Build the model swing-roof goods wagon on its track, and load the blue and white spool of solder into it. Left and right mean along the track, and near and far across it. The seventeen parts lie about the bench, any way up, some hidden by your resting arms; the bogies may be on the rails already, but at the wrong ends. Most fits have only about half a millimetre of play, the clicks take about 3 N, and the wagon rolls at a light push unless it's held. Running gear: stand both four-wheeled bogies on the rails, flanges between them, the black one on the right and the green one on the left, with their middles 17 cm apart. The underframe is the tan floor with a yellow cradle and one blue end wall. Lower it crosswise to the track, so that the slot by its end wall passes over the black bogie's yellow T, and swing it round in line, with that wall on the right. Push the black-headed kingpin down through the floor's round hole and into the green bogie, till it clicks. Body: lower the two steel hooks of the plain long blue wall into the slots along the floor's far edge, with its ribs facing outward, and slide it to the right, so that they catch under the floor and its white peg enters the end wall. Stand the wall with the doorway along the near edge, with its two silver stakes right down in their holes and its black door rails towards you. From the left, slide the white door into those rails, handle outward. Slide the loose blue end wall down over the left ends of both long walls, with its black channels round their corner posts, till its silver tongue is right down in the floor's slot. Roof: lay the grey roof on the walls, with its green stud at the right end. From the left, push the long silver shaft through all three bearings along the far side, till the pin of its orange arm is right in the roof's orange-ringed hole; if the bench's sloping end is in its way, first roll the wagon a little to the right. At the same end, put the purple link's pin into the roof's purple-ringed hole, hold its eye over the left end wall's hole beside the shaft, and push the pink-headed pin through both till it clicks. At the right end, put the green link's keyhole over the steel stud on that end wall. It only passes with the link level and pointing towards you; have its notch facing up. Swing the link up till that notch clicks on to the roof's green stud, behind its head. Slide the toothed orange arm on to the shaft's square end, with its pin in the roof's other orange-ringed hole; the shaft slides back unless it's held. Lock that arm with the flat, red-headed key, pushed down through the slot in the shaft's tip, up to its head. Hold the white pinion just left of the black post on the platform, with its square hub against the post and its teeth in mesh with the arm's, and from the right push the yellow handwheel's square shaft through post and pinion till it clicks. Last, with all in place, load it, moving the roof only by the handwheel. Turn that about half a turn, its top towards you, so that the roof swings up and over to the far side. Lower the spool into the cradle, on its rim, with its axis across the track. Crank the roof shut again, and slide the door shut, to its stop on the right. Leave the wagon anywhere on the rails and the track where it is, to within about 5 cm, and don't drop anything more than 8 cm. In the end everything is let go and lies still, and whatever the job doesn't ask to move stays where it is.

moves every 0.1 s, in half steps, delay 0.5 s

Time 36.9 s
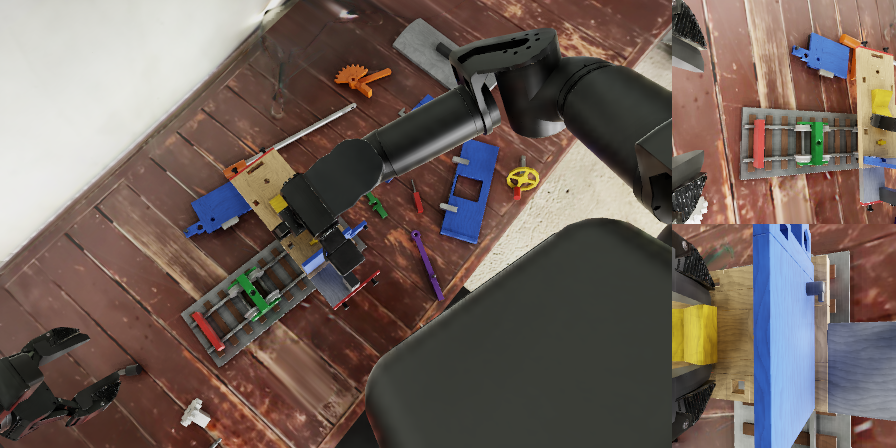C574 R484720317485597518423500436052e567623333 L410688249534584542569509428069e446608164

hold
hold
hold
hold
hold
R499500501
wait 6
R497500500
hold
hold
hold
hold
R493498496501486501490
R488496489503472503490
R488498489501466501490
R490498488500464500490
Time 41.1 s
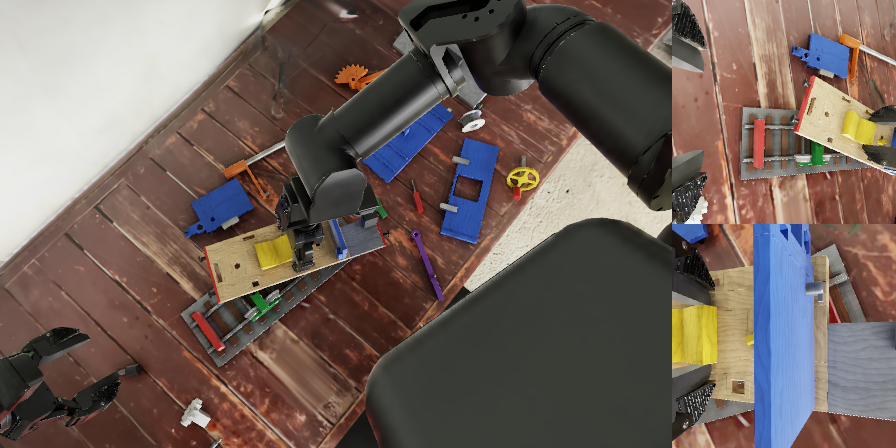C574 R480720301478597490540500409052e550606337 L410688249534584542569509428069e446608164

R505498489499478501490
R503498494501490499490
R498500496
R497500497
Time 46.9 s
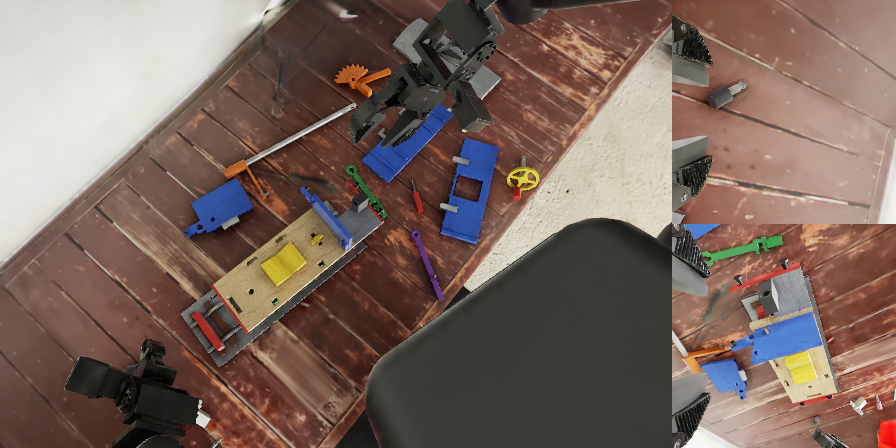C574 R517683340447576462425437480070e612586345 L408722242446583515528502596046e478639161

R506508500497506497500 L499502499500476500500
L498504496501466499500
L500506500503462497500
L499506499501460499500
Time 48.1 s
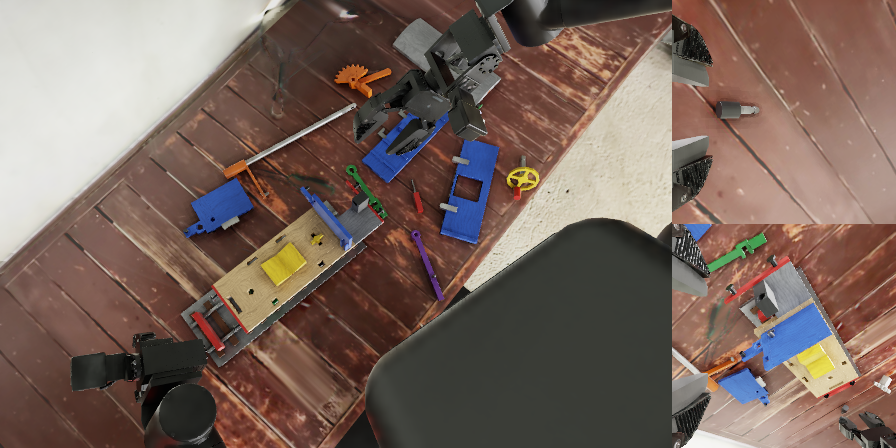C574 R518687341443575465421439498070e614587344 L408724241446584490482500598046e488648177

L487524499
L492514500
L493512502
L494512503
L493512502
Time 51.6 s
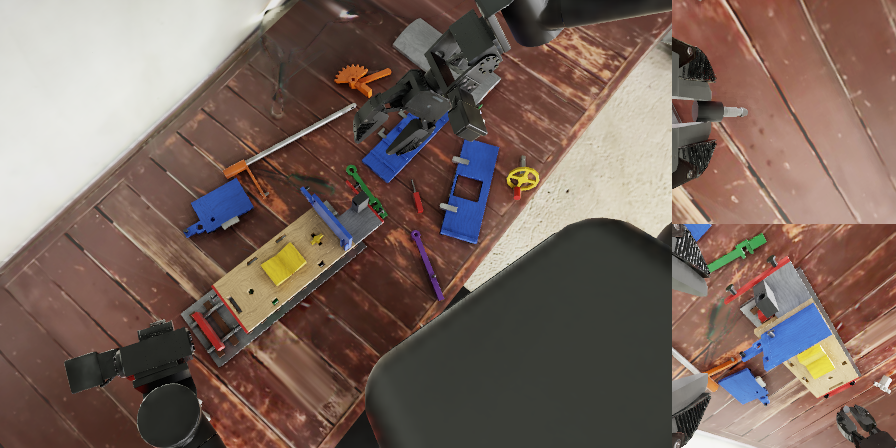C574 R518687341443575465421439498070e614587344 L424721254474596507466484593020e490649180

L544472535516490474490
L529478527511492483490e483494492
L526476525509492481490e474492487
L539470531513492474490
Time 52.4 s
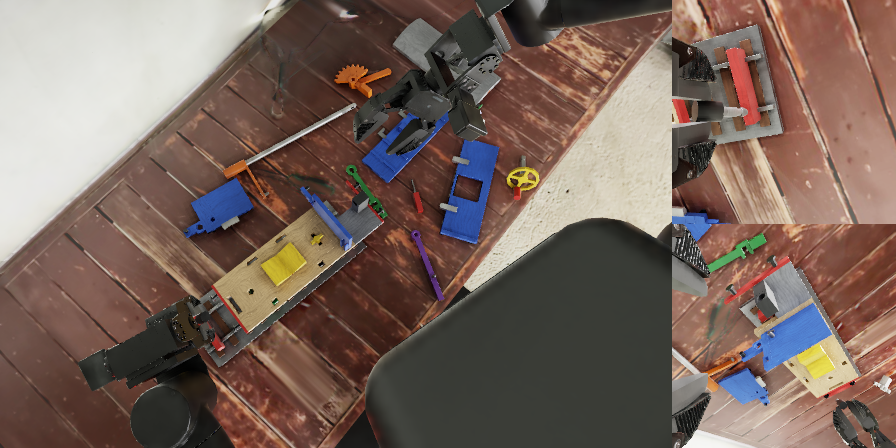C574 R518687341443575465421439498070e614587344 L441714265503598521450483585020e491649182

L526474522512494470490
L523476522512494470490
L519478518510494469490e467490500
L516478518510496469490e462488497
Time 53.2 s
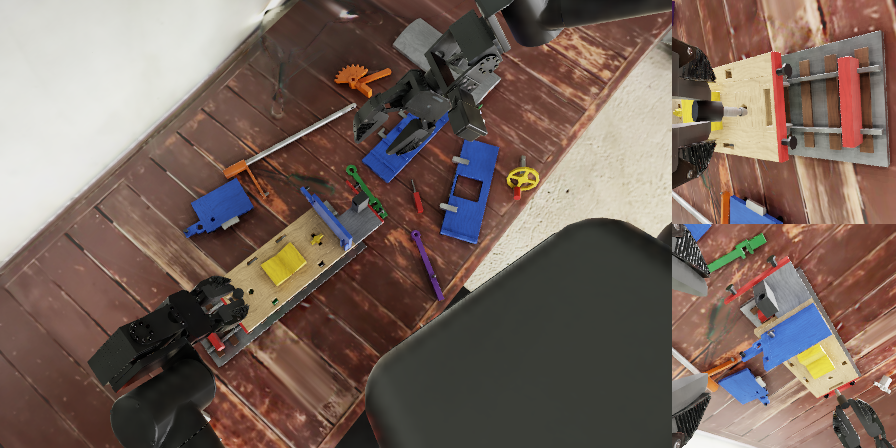C574 R518687341443575465421439498070e614587344 L460703277544580541437495577020e487648183

L493510499
L493512502
L494512503
L493506504e473486488
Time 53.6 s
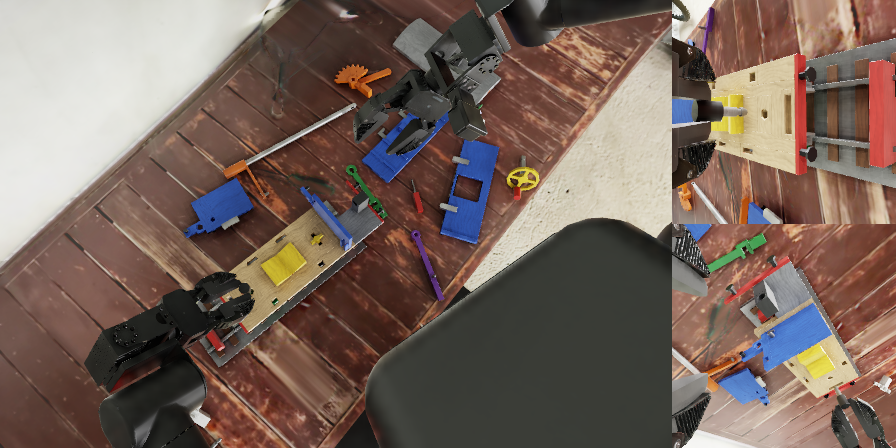C574 R518687341443575465421439498070e614587344 L462703278554571545436501576020e482647183

L493504504e470484485
L491506497
L493504502
L493500502
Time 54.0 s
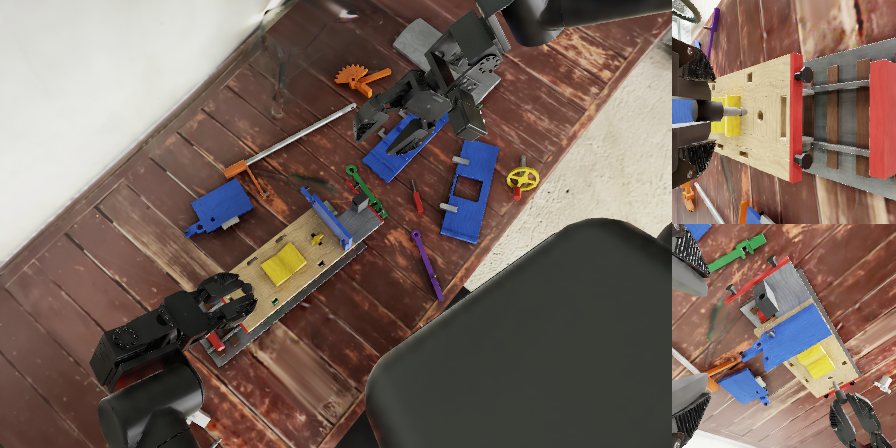C574 R518687341443575465421439498070e614587344 L462706278555570545436502577020e479645182

L493496504
L493496504
L493496504
L493496504
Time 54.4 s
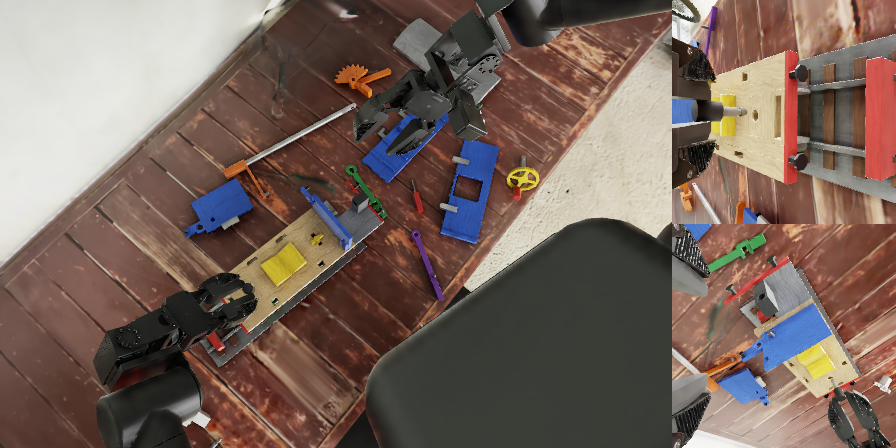C574 R518687341443575465421439498070e614587344 L462707278555570544436502577020e476644180

L494496503
L496498502
hold
hold
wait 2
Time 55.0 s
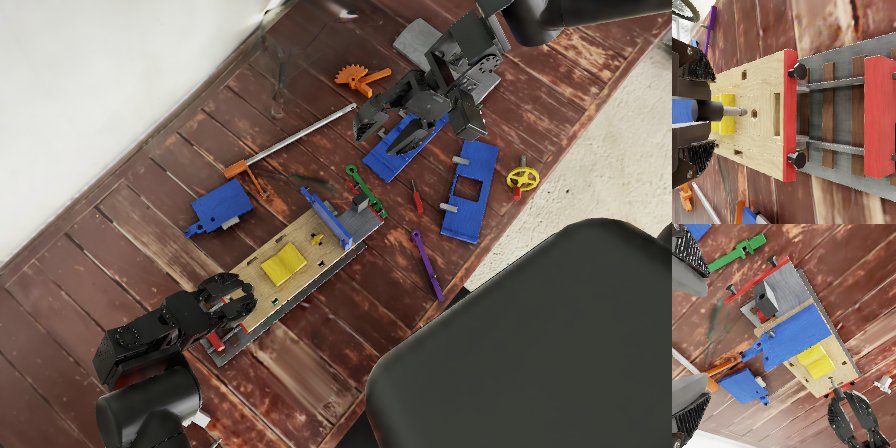C574 R518687341443575465421439498070e614587344 L462707278555570545436502577020e476644180

hold
L497502500499498501490
L496504502
L499508501
L500514500
L503514500
L503512500e490494496
L503512500e490494496
L501512496
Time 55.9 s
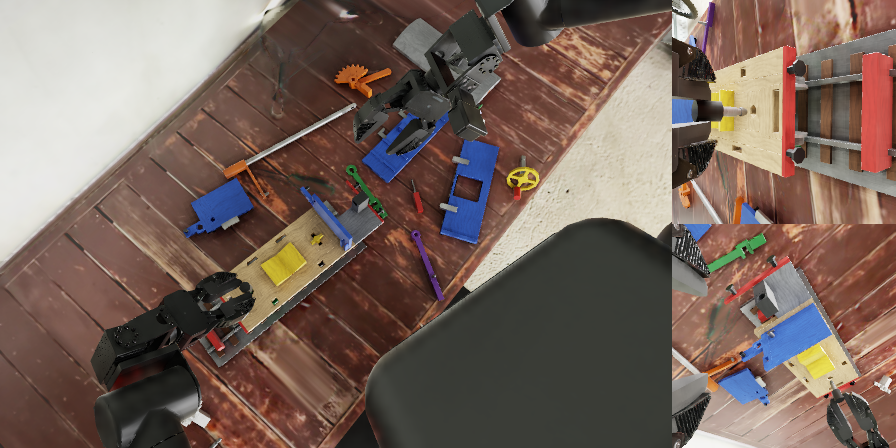C574 R518687341443575465421439498070e614587344 L460707278554571545435501576020e475643181

L501514496
L500518497
L500518497
L500516500
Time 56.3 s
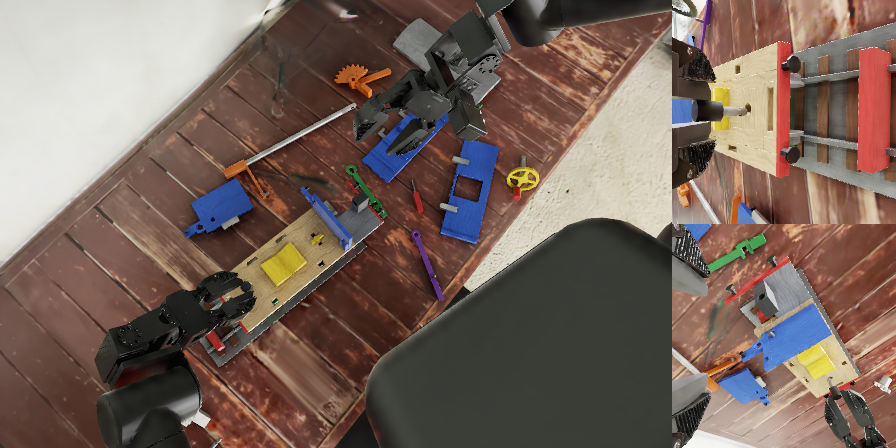C574 R518687341443575465421439498070e614587344 L461709279554571545435501576020e475643181

L500514500
L501514501
L501516501
L501518501
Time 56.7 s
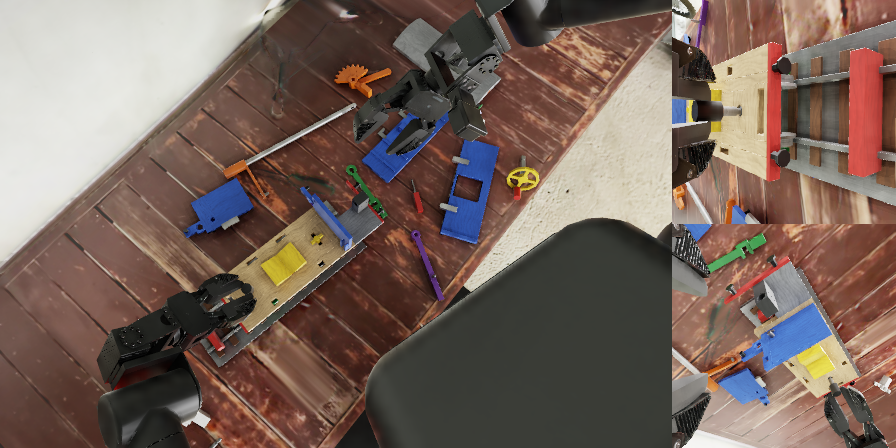C574 R518687341443575465421439498070e614587344 L461712278554571545435501576020e474643181

L500512500
L500510500
L500512500
L501510501
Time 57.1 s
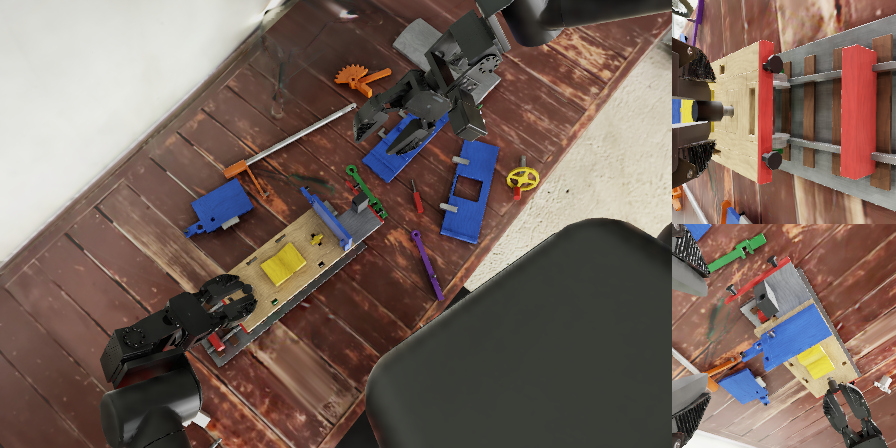C574 R518687341443575465421439498070e614587344 L461714278554571545435501576020e474643182

L501504501
hold
hold
hold
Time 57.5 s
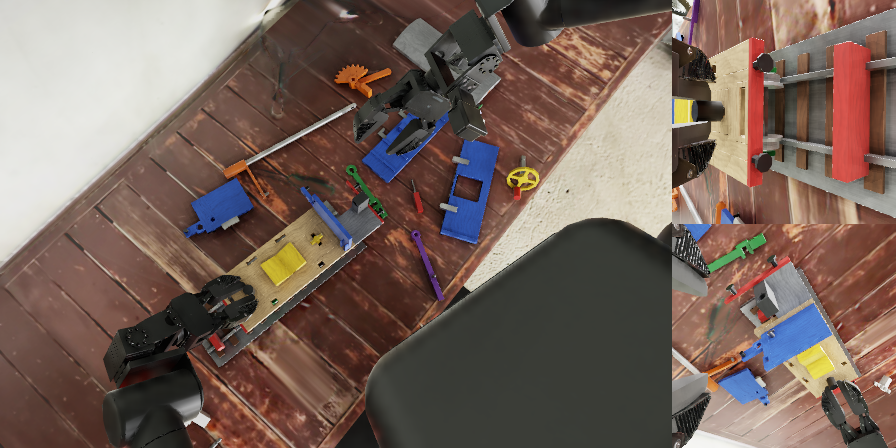C574 R518687341443575465421439498070e614587344 L461717278554571545435501576020e474643183

hold
hold
hold
hold
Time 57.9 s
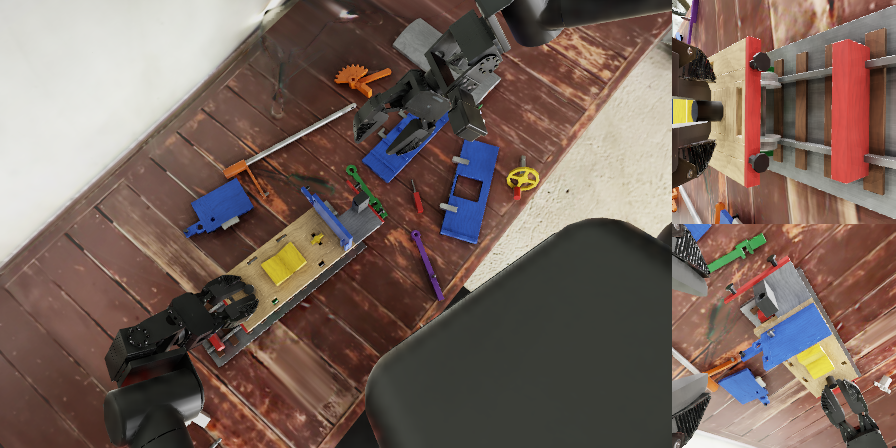C574 R518687341443575465421439498070e614587344 L461717278554571545435501576020e474643183

L499504499499498501519
L499502499499498501519
L500502497499500501516
L503500497500502500507
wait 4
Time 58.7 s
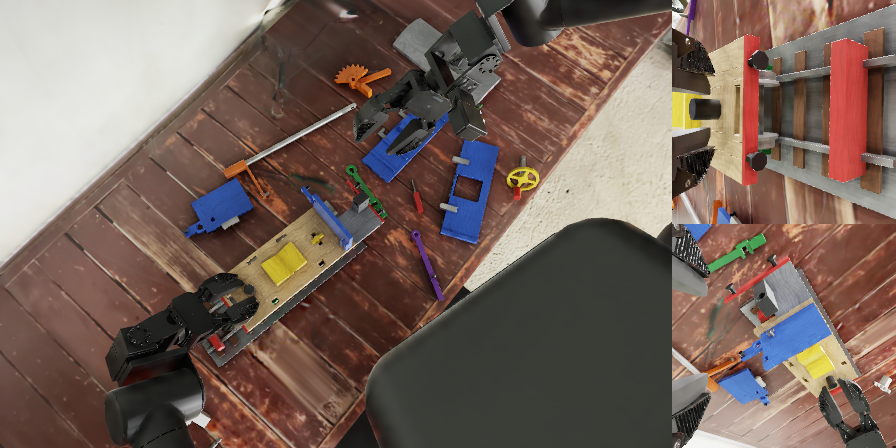C574 R518687341443575465421439498070e614587344 L460717279553572545434501575035e474643183

hold
R512518519498508493478 L488478489
R527536539495518485478 L477458481
R527538539495518485482 L473460482
R525538535495518485492 L464464480499494499533
R527540539495520482500 L455464472496490496533
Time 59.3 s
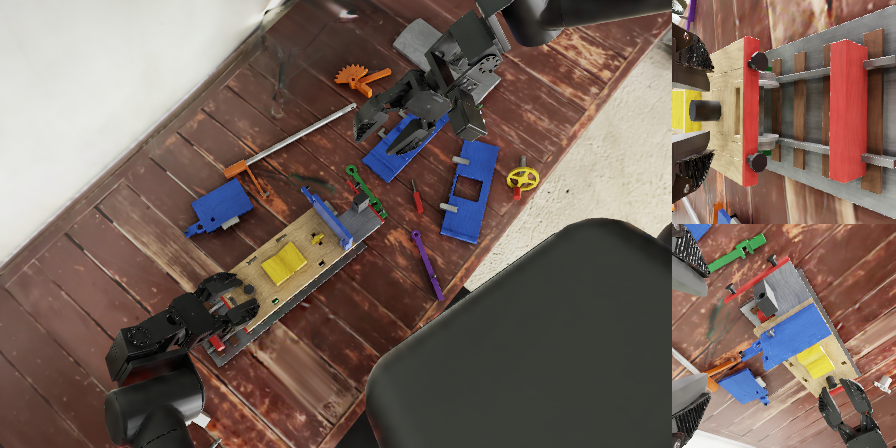C574 R518687341443575465421439498070e614587344 L461717278553572545435501576037e474643182

R528538537497518483500 L448464473497488497525
R525536537497516486500 L448468473496486496510
R525538537497518483500 L444472469493484496500
R525538537497518483500 L443474471493486496500
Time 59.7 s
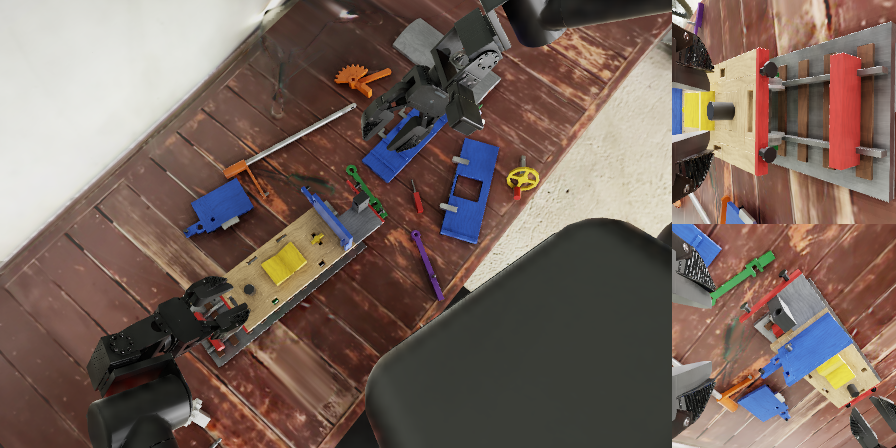C574 R523693348447579470416447511049e613588344 L456710274554572544434503575044e472641179

R524536536495518485500 L441472475494486495500
R528540540495520482500 L437470474494482495500
R524530530497516486500 L451478479494486497500
R521528528497516486500 L454478479494488497500
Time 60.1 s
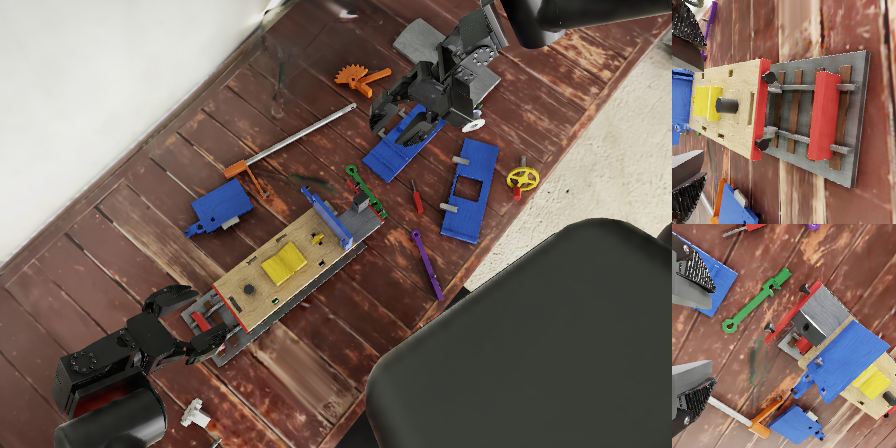C574 R529701356453584474412458524048e611590344 L446704268552572546427508568070e469639176

R524534533495518482500 L450476475496486496500
R524536536495520482500 L441474472496484496500
R522534535497520483500 L447476475493486496500
R522530529498518484500 L453478480494488497500
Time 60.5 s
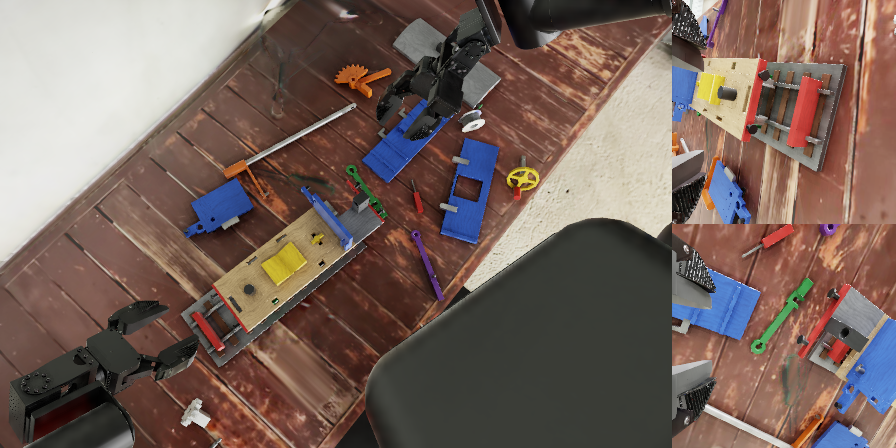C574 R533708363459588477412469536048e608592345 L435699262550572548421514560070e466636174

R519526526497516486500e486522498 L454478482497488497500
R518524525495514487500e486522498 L460482481497490497500
R511520524497516489500 L464482483497490497500
R511518521497514489500 L467484485497492497500
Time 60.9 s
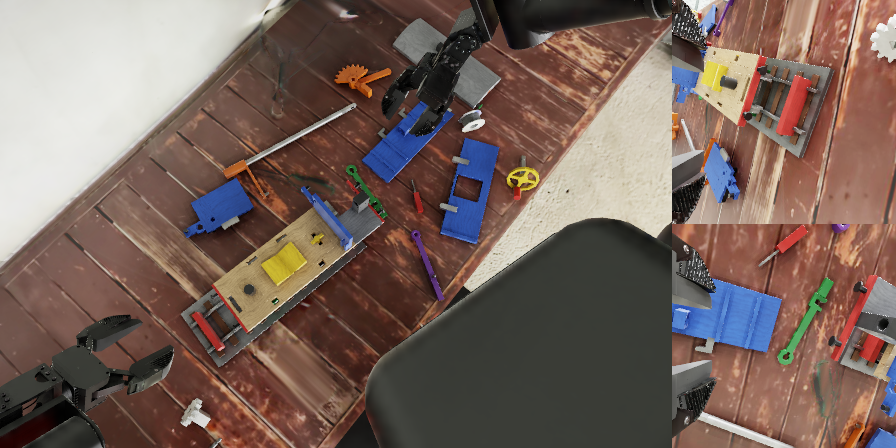C574 R538714370467592479415481550048e605595346 L426695257548573549417520551070e463634173

R509514517498510490500 L471486487497492497500
R505510513500506494500 L481492493
R503508511498506496500 L486494495499498499500
R505510510497508494500 L487494493499498499500
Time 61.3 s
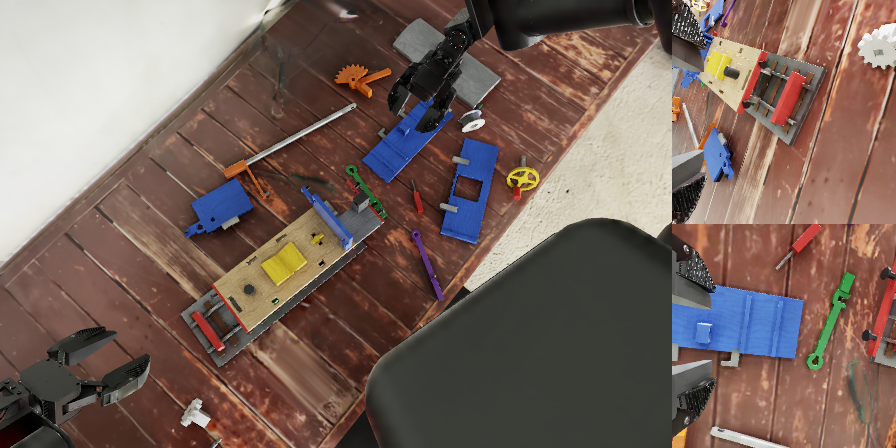C574 R542719375474594480420491559048e601598346 L418691253546573550414524545070e460631173

R503510511498508493500 L484492493497496500500
R502506507 L491494497
R497500503 L491494497
L489494495500498500500
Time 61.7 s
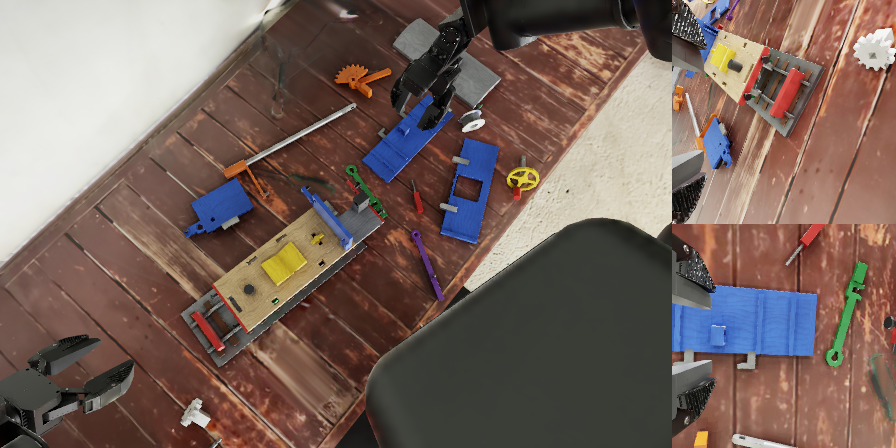C574 R544721377478595480423496564048e599600346 L414690251546573551413526541070e457629173

L486492495499496499500
L491494497
L494496500
hold
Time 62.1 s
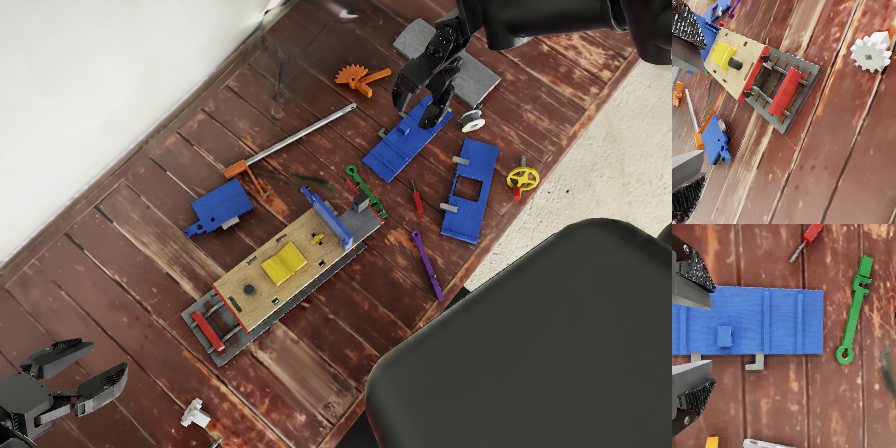C574 R545723378480596480425499566048e597601346 L412689249545574551412527539070e456627173

hold
hold
R494518497
R491532495
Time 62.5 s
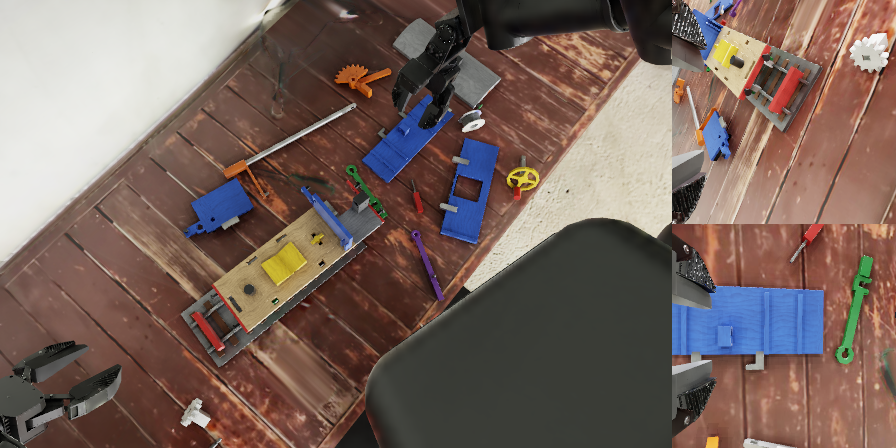C574 R545723378480596480425499567048e597602346 L411688249544574551411528537070e455626173

R494536489499500499500
R500530494
R500520497
R500516497
R500514497500500497500
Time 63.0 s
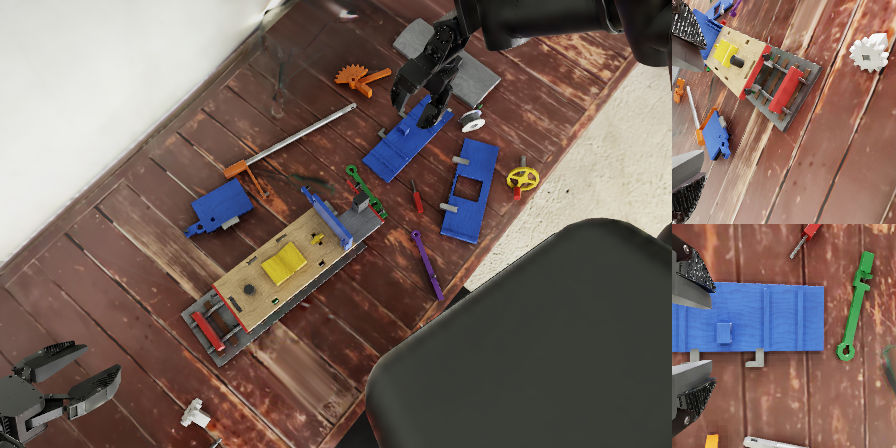C574 R543725378480596480425499566048e595603345 L410688249544574551411528537070e455626173

R498516496
R498516496
R501516496
R501514496
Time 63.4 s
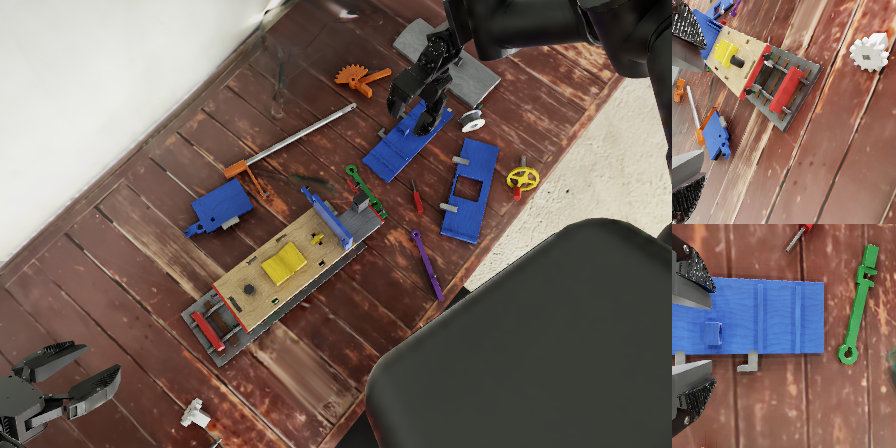C574 R543730377481596479426499567048e591607344 L410688249544574551411528537070e455626173

R500508497500500500460
R500504497500500500460
R500502497499500501460
R500502497499500501478
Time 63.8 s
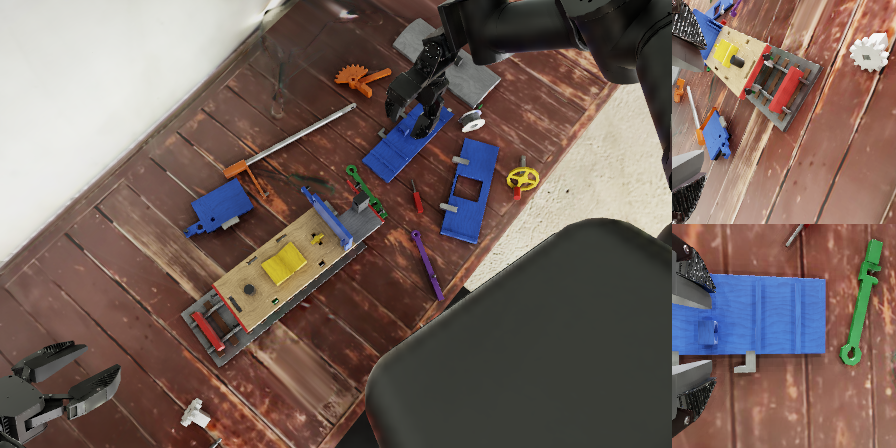C574 R542733377482596479426500567048e589609344 L410688249544574551411528537070e455626173

R500502497500500500479
R500502497500500500479
hold
hold
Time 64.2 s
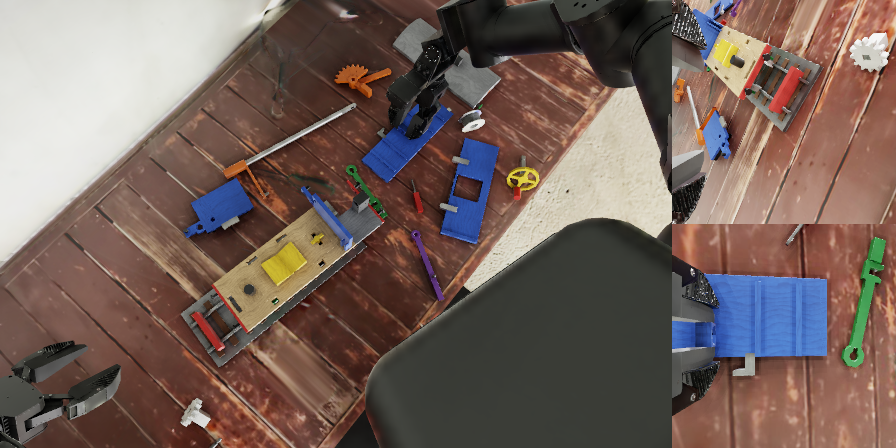C574 R542734377482596479426500567022e588610343 L410688249544574551411528537070e455626173

R497474497 L525494515505506510460
R496446496 L549488530509512522460
R491440497 L555490527509514520460
R478442488497500503490 L552492521506512517478e539530482
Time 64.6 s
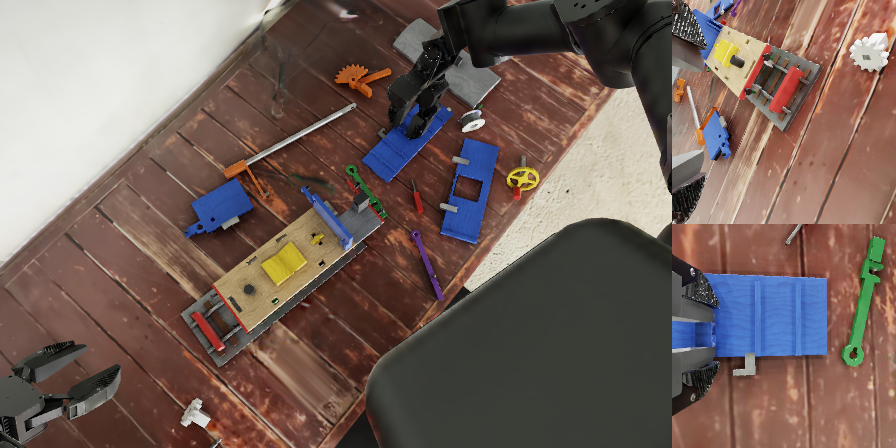C574 R542734377482596479426500567022e589609343 L410688249544574551411528537070e456627172

R470438480494500503490 L546488524506510520491e541530486
R464432483493502504490 L553486531510512518500
R471454490 L533494517506508511500
R474456489 L532494516505508513500
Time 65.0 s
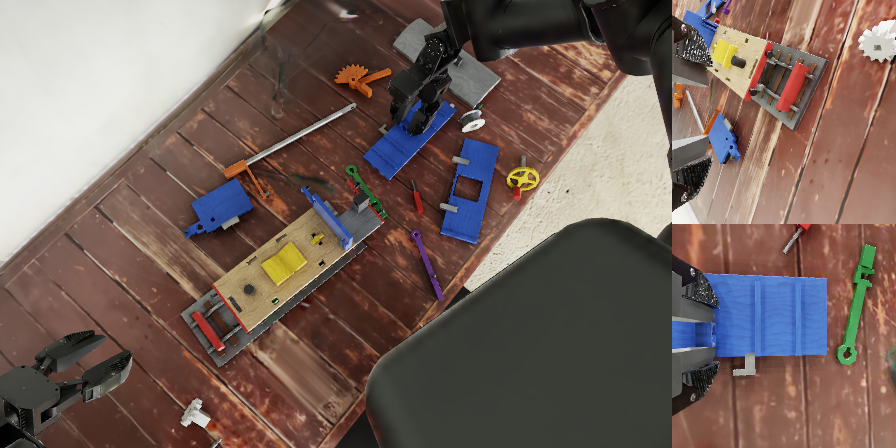C574 R542726377482596479426500568022e594604345 L417686253540576552412516544033e460629168

R473444482496500502490 L539490523508510518500
R461430483495502506490 L550488525509512520500
R471454490497502506490 L533494515505508513500
R476454488497500503490 L532494516505508513500
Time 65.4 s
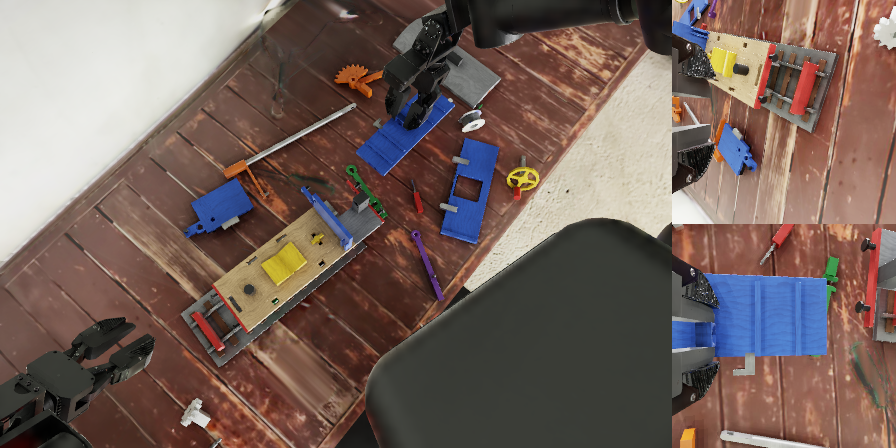C574 R537715373480595476427502568022e599597347 L426684258535578553414504551024e466633164

R473444482494500503490 L539490523506510517500
R460430484495502506490e516488498 L550490525508514518500
R473454491 L533494517506510511500
R473458488497502503490 L532494516505508513500
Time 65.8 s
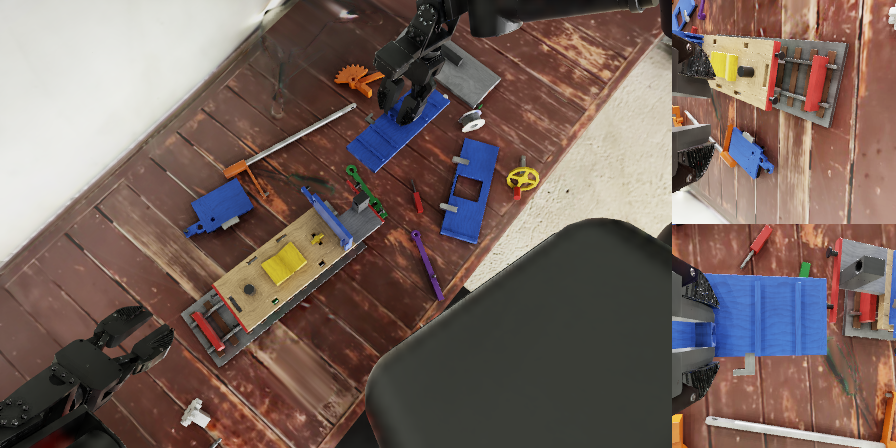C574 R532705370478594474428503569022e602593347 L433682262529579554418491557024e470634161

R472448480494502500490 L535490522508510518500
R461434480493500504490 L547490523509514520500
R470454488 L530496512505508513500
R468464487497502503490 L532496513505508513500
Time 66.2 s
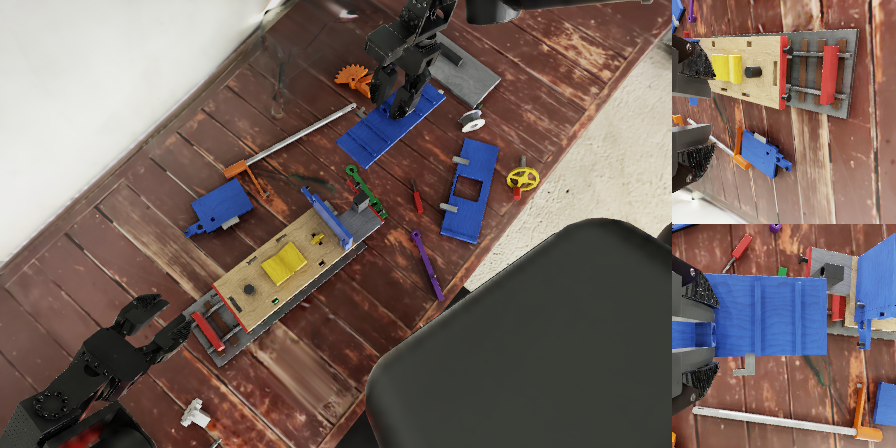C574 R526694367477593471429504570022e604590347 L440680267525579556424480562024e472635159

R460458476493504502490 L533492520508510518500
R445448468490502505490 L545490523508514518500
R461466480494500503490 L529494513503508511500
R461482477494500503490 L526494511505508513500
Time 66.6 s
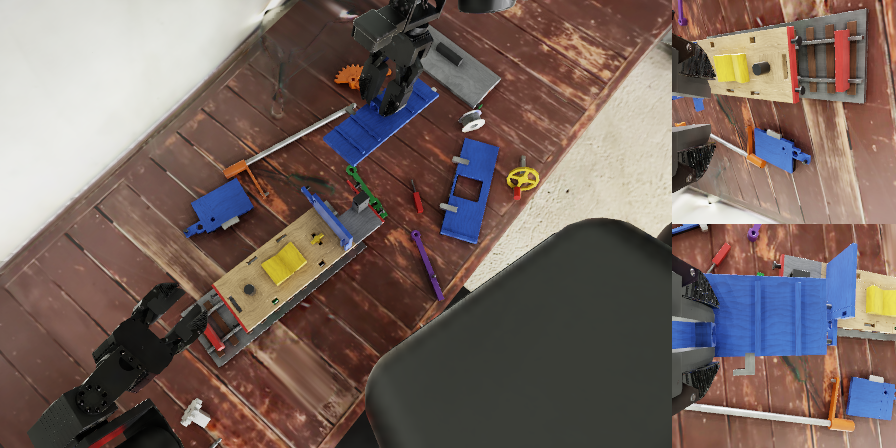C574 R521685364476591468429506570022e604588347 L446678271519579558431468565024e475635157

R448490465490502502490 L529492516509510517500
R435488458489502503490 L537492519508512518500
R458490477494502503490 L526496511503508511500
R461494477493502502490e476518499 L523494511505508510500
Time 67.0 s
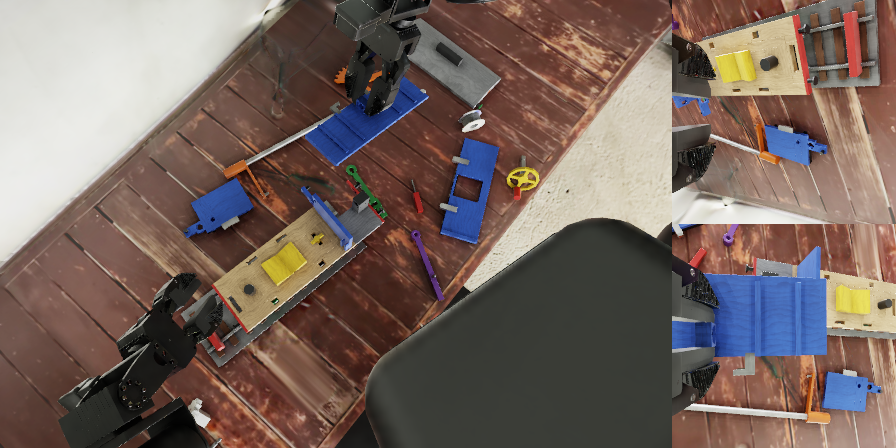C574 R513677359474589464431509572022e600587348 L452676274514578561440458568024e476636156

R449496466489504500490e465524500 L523494513508510515500
R438498452487502502490 L530492515506512517500
R462500473493502502490 L523496508505508510500
R462500473492502500490 L519494509506508511500
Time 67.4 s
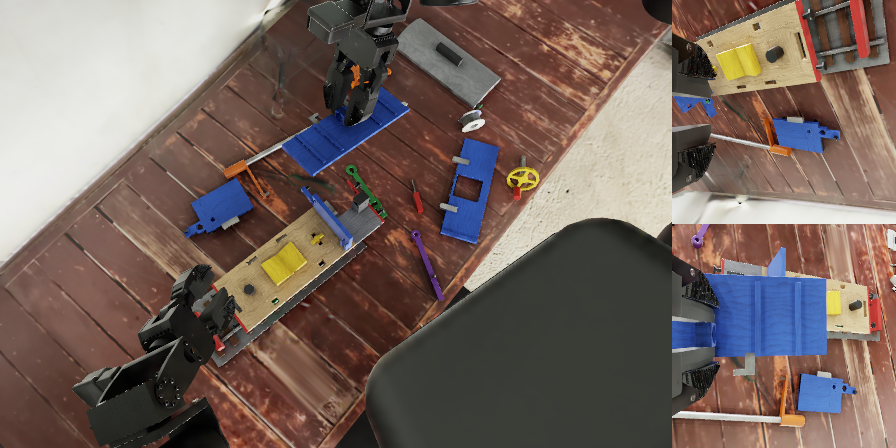C574 R504676351473587458432513572022e594589349 L458675277510577563450449570024e477635155

R454502465489504498490 L520496511506508514500
R442500451487502499490 L527494512508510515500
R464500471492502500490 L520496508505508510500
R465500470492502500490 L517496505503506511500
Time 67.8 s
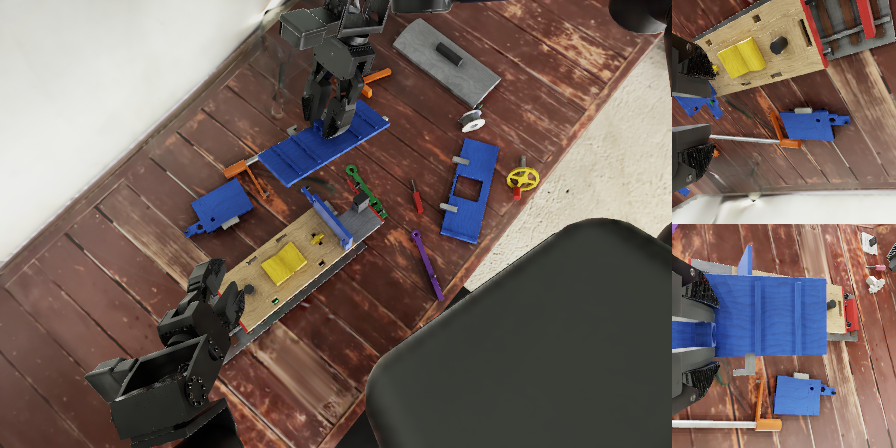C574 R494675344472583453433518572022e587592349 L462673280507575566460441570024e478635154

R456500462490504499490 L516494509506508514500
R443498447489502498490 L523494511508512515500
R465500470493502499490 L514498505505506510500
R468500470491502497490e467522488 L514496505505506510500
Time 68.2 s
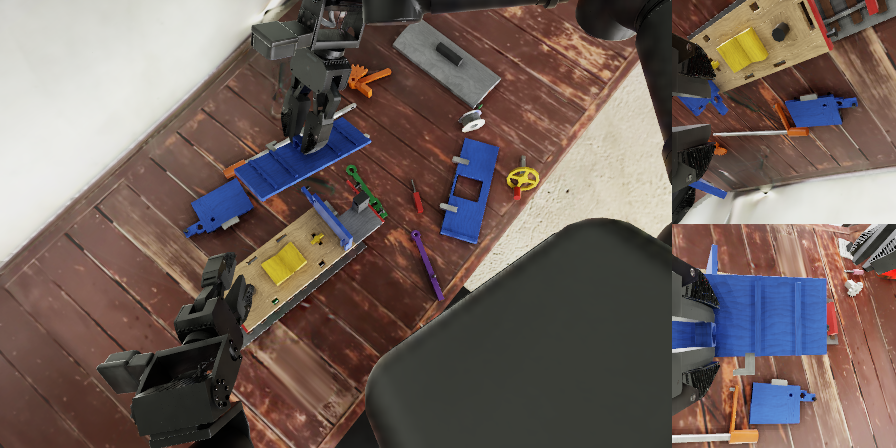C574 R485675336472580447434524571022e579595349 L465673282504573569469435570024e478635153

R459500462490502496490e457526484 L516494509506508514500
R455498449489500498490 L517494508505508513500
R458498455489502495490 L520494508506510514500
R456500453487504493490 L520492511508512518500
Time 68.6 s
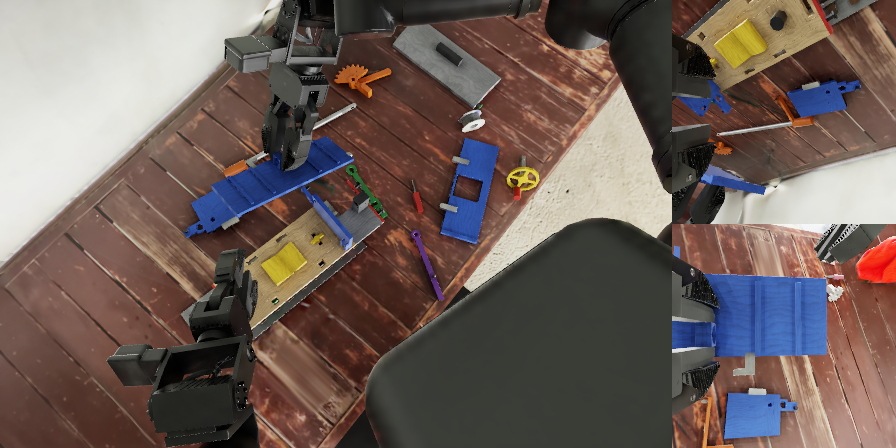C574 R477675328472577442435530570022e571598347 L468672284500570571480430569024e478634152

R468498464491502497490 L516496507505508513500
R472498468494502497490 L509498503
R468502464493504493490
R462498450491502495490
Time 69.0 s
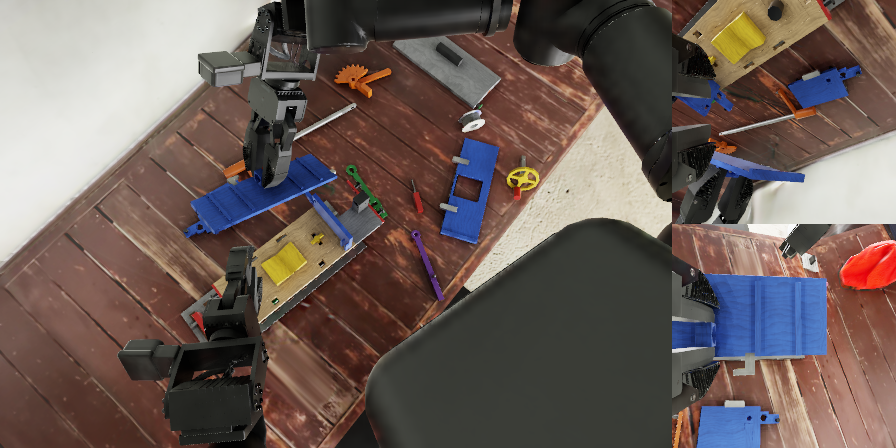C574 R469676320474573437438538569022e563601344 L470671286498567574491426566024e478634152

R466496460491504495490
R471496467493504496490
R472498468494502495490
R475498471496502496490
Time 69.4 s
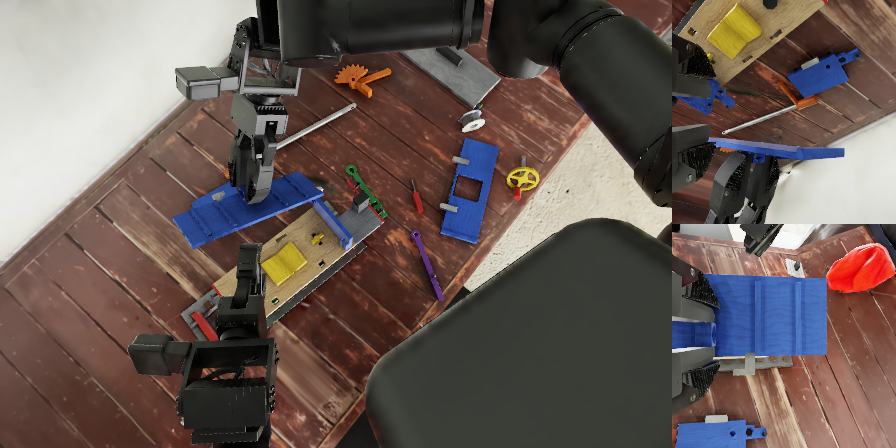C574 R462676311476570433440544567022e555603341 L472671286497565576497424565024e478634152

R479496475496502496490
R487498488
R488498489497502500490e490508488
R488498489497502500490e491510489
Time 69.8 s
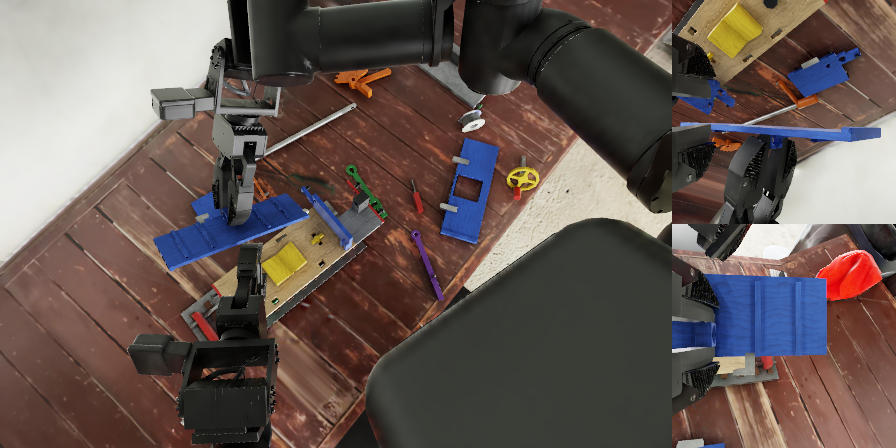C574 R457676302478568430444550566022e547604336 L472670286497565576497424565024e478634152

R490498482496502499490
R493498490
R493500493499500499490
R493500490497500497490
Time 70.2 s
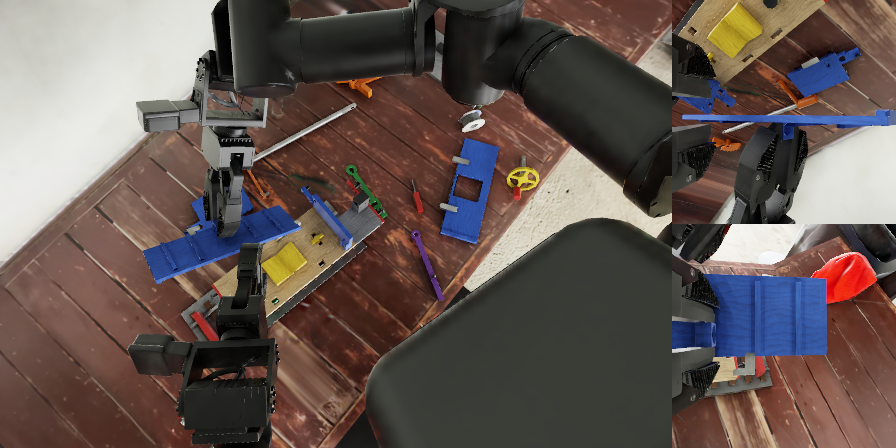C574 R454675299479567429446552566022e543605333 L472670286497565576497424565024e478634152

R491498486
R493498493
R494498497
hold
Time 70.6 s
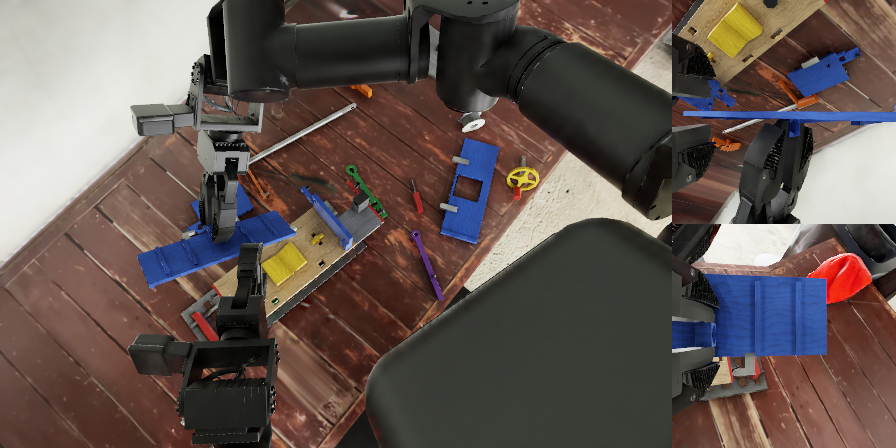C574 R452675296479566428447554565022e541606332 L472670286497565576497424565024e478634152

hold
hold
L500512514
L501522523
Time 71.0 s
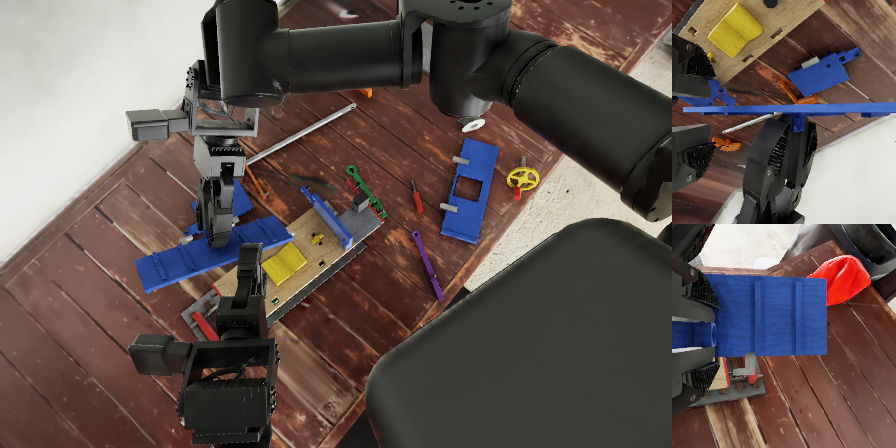C574 R451675294480565427447555564022e540606330 L472670286497565576497424565024e478634152

L501524525501500499500
L498518523
L498512514
L496508513
L496508513
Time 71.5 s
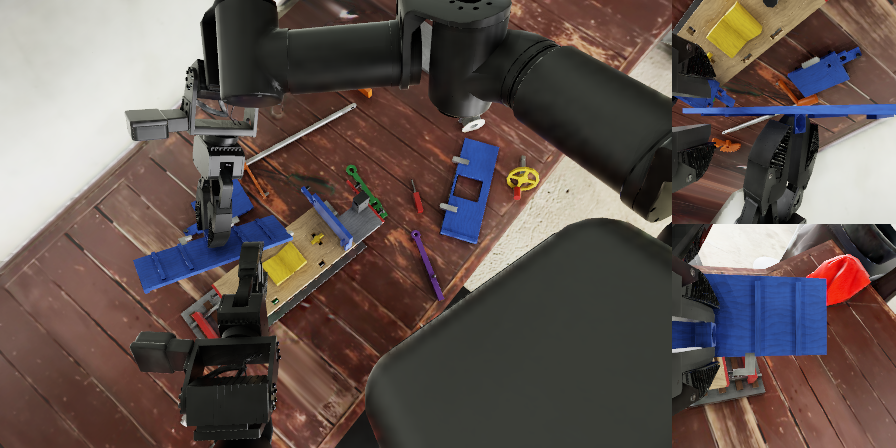C574 R451675294480565427447555564022e539606330 L473673289497565576497424565024e479635153

L498508514
L499510513
L499510513
L498508511501498501500
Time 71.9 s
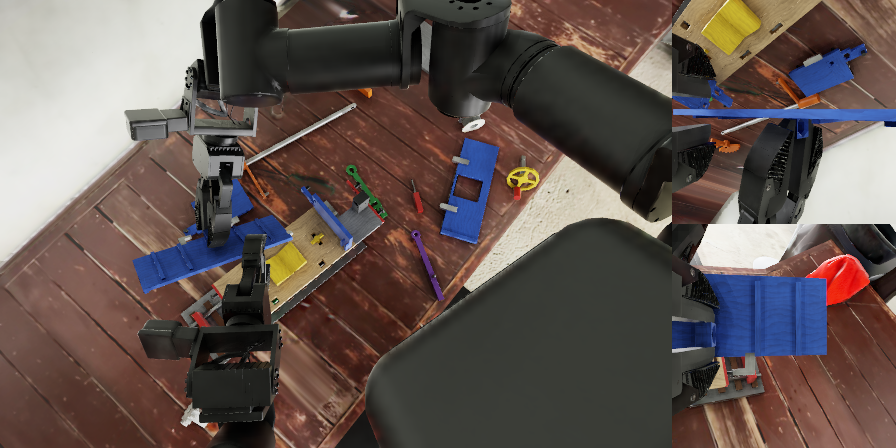C574 R451675294480565427447555564022e539605330 L473675292497565576497424565024e479637156

L496502507501498501475
L499502501500500500475
L499502501500500500484
L499502501500500500495
